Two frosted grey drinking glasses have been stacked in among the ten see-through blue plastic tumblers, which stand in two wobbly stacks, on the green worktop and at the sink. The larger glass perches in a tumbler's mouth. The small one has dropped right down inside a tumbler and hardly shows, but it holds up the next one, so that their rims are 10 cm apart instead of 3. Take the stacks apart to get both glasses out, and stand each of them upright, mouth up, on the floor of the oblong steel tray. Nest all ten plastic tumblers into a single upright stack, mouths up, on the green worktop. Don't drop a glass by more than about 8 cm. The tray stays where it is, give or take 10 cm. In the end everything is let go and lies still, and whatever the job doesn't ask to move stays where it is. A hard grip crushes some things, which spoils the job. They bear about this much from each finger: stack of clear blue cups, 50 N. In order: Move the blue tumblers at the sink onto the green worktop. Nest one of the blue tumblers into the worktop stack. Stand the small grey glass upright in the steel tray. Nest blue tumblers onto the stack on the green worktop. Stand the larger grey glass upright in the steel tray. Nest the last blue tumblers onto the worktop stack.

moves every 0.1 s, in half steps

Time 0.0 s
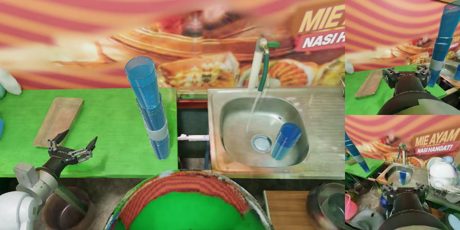C554 R619678327470557576594503534102e611642185 L419677364528527592596498472102e400683208

R497508508 L508490499502504500500
R495518515 L514482499502508500500
R492522519e517472508 L516476498502508498500e461462494
R492522519e519462508 L516476496504508498500e455452490
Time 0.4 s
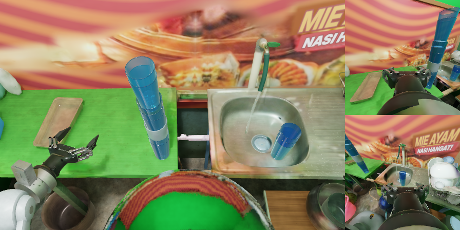C554 R618681330471557577594503534102e613640186 L422673363533525591594497467102e396680208

R489528515 L516480494502508500500
R489526515 L518480496502508500500
R490522517500498500500 L518476498504510500500e466462499
R492522519e520478516 L518474498504510500500e460454498
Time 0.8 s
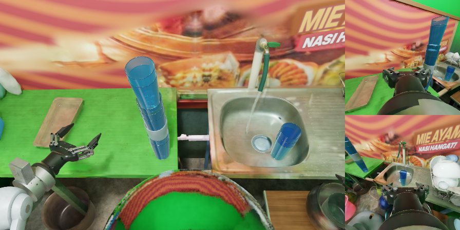C554 R616685334470557577594503534102e616638189 L426669363539522589592497460102e391674207

R494522519e522474518 L514482497502508500500
R495520509 L508486497
R495518511 L510484499502506500500e476470500
R496522517500498500500 L516480498502508500500e470462503
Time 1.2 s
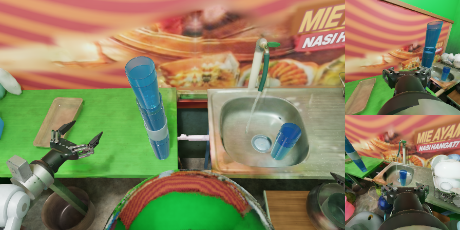C554 R615689337470557576594503535102e619635192 L429665362544520588590497456102e386669208

R494524519 L516480496502508500500
R496524518 L514478497502508498500
R494522519e518490518 L516476498504510498500e479478508
R494522519e518488520 L514478499504510500500e477472508
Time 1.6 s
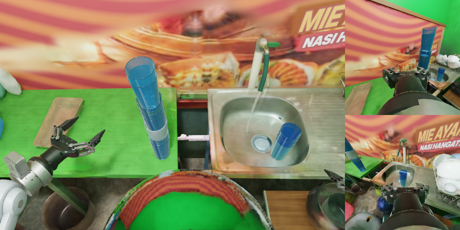C554 R613693341470557576593502535102e623635195 L432660361550518585586497450102e382665209

R494526517 L514482499502508500500
R495522515 L512482499502506500500
R493520515502498500500 L514480499502508500500
R494520517 L514478497502508498500e483480510
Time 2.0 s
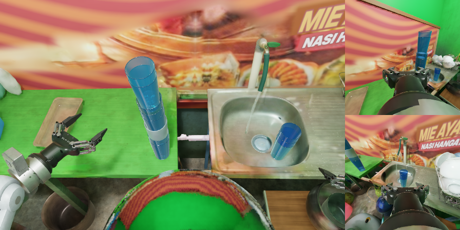C554 R612697344469556576593502536102e626634199 L436656361555516582583498445102e380662211

R496524518 L514476499504508498500e481478510
R494524519 L514478499504508500500
R494524519 L514478499502510500500
R494522519 L516476498502510500500
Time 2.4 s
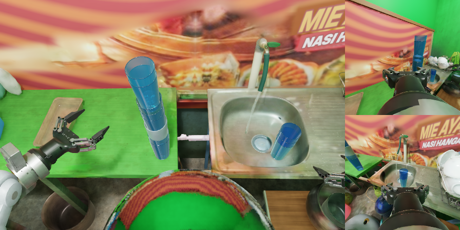C554 R610702347469556576593502536102e629634203 L439651360561514578579498439102e377659214

R494522521 L514478499504508498500
R496518517 L512480499504506498500
R495520515 L512480499502506498500e487484511
R496522518500498498500 L516478498502508500500e483480514
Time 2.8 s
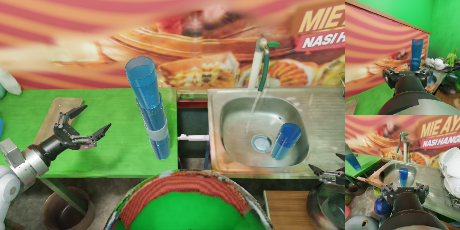C554 R609706351469557576593502537102e631634208 L443647360565512575576498435102e375658217

R494524519 L516478498502510500500
R494522519 L514476499504510498500
R494522519 L514476499504508500500
R494522519 L514476499504508500500
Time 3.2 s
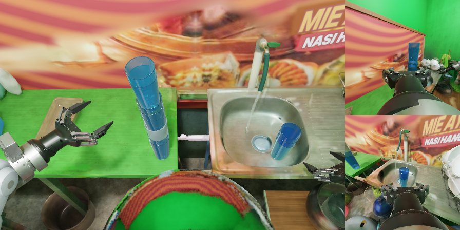C554 R607710355469557576593501537102e634634214 L446642359570509571571499430102e372656220

R494524519 L516476498504508498500
R496520517 L512480499502506498500
R496520517 L514480499502508500500
R496520518 L514478499502508500500
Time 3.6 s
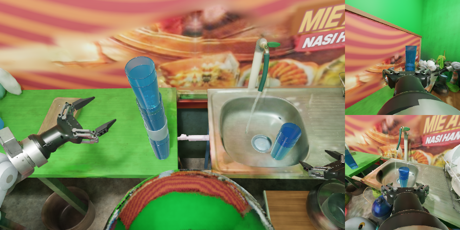C554 R606714358469557576593501537102e637633219 L450638358574508567567500426102e370655224

R496522517502498500500 L512478499504508498500
R497520514 L512482499502508498500
R499520512 L510484501502506500500
R497516512 L510484501502506500500
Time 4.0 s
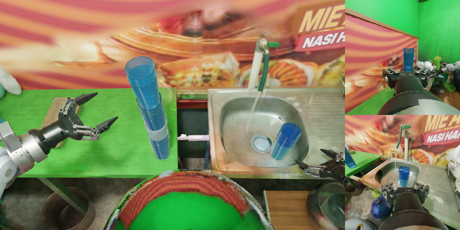C554 R605718361468556576592501538102e639632225 L452634358578506563563501422102e368654227

R497514512 L510484499
R499512510 L508486499502504498500
R499512510 L508488499
R499510510 L506490499502504500500
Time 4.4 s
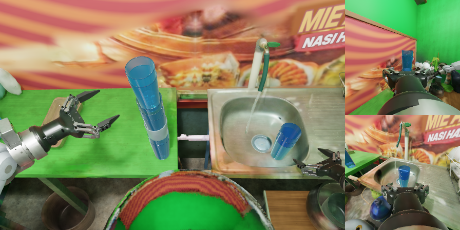C554 R604720363468556576592501538102e640631229 L454631358579504561561501420102e367653229

R501506506 L502494500
R501506506 L502494502
R501508506 L504492500502502500500
R499508506 L506490499502504500500
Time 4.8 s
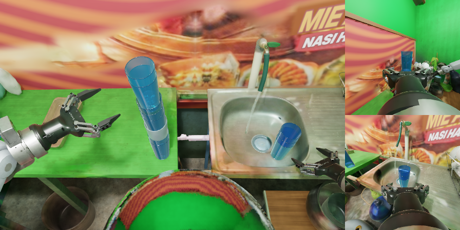C554 R603722364468556576592501538102e641630232 L455630357580504559559502419102e367652230

R501508506 L506490499e493486509
R501508508 L504492502500504498500
R501508508 L504492500
R501508506 L502492502502502500500
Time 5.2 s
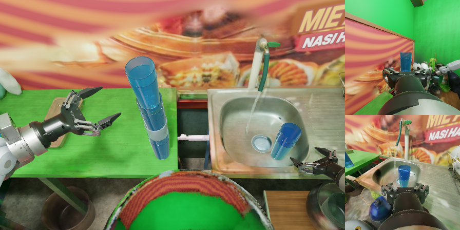C554 R603723365468556576592501538102e642630235 L457628357582503557557502418102e366650232

R501508506 L504492500
R501510506 L506492499502504500500
R499510506 L506492499
R500510504 L504492502
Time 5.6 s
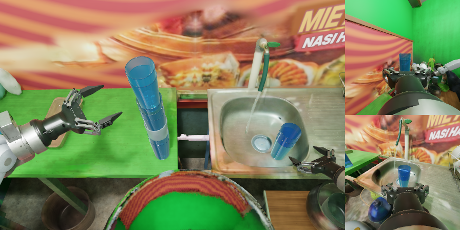C554 R603724367468556577592501538102e642629238 L458627357583502556556502417102e365649233

R502506502 L500496502
R502504500
R502504500
hold
hold
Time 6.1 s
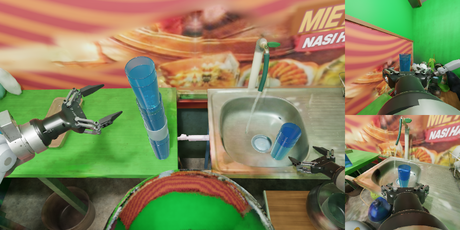C554 R603725367468556576592501538102e643628239 L458627357583502556556502417102e365649234

hold
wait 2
R497506508500498500493 L511500505500502500495
R494512519500498500493 L521500512500502500495
R494514519500500498495 L521502514
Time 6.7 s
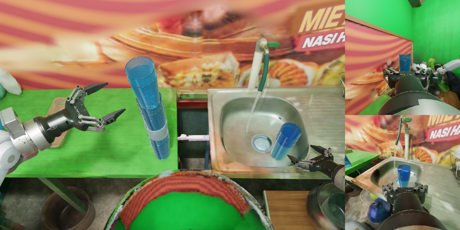C554 R602726369468556577592501538096e643627243 L460626359583503555555502417098e364647236

R492516519 L521502512
R490516519 L525502514
R490516523 L527500513
R492518521 L529502511
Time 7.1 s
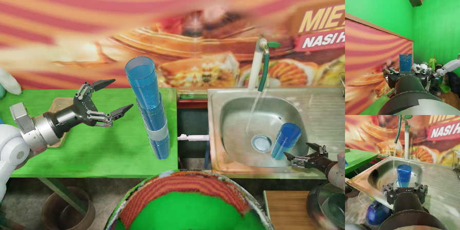C554 R600729374468556577592500538096e644625252 L464627362583503555555502417098e362643241

R490518521 L527502511
R493514515 L523502508
R494512517 L521500508
R494514521 L525500510
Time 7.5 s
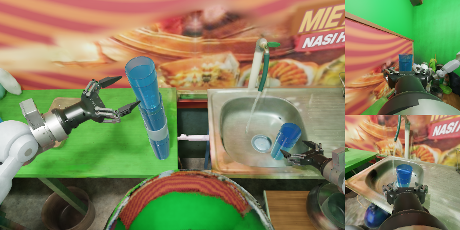C554 R599731378468556577592501538096e643624261 L469627365583503555555502417098e361640245

R490516523 L529502511
R490516523 L529502511
R490514523 L527502513
R492512521 L523502512
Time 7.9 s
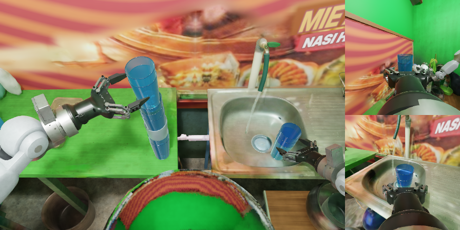C554 R597735382468556576592501538096e642624269 L474627367583502555555503417098e359634251

R492512523 L521504512
R492514525 L523504514
R490514525 L526504516
R494510517 L517504510
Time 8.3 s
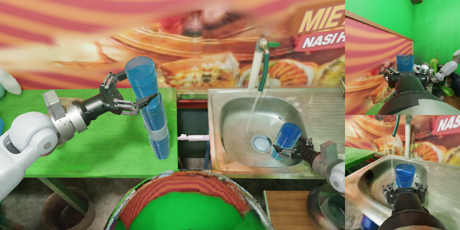C554 R595738386468556576592500538096e640625276 L479627370584502555555503416098e359630257

R497502508500500500460 L504504504500498500460
R500498504500500500460e497492510 L500502502500498498460
R500498502500500500468e497492510 L502502498500500498468
R498498502500498500483 L502502498498502500487
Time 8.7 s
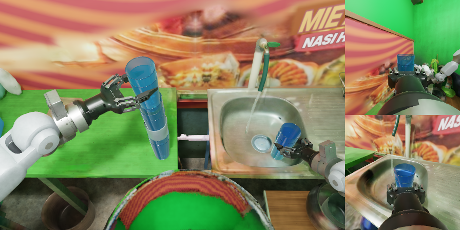C554 R595738387468556576592501538072e640624278 L479627371583502556555502417069e359629257

R500498502502500500483 L502502498498500500487
R500498502502500500483 L500502500500500500487
R498484500 L500482498
R498470500 L498462498
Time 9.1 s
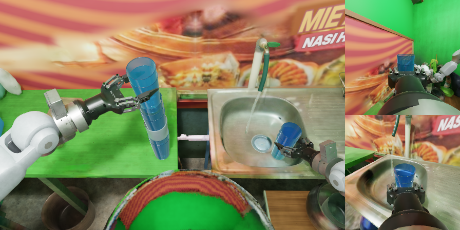C554 R596737387468556576592500538072e640624276 L479626370583503555555502417069e359629258

R496450502 L496428500
R496438500 L494410503
R494448503 L495436515
R494464503 L495472527502498500490
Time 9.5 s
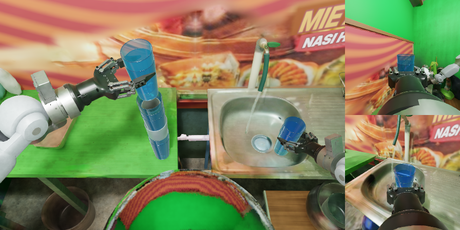C554 R596727387468556576592500538071e642622269 L479613371583502555555502417069e359627260

R494474501 L493490531
R496472502 L493490533500496500490
R496472502 L493492533
R494470503 L495492531
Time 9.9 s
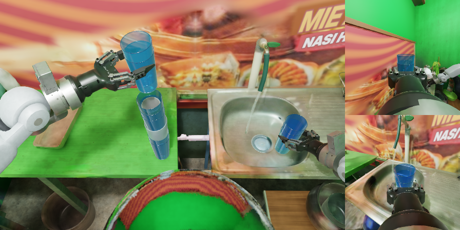C554 R596723386468557576592500538071e642621265 L478612377583503556556502417069e359623264

R494470503 L495490533
R494478505 L496492522
R494480505 L494496521500496500490
R494478503 L495498527
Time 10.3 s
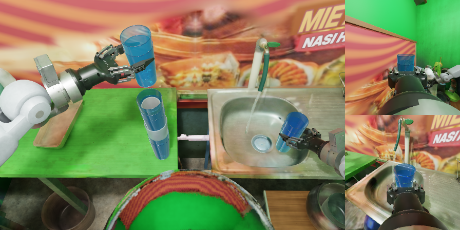C554 R596720387468557576592500538071e643622262 L478612382582503557557502418069e360619267

R494472503 L497496530
R494470503 L495498533
R494472503 L493498533500498500490
R494472505 L493498533
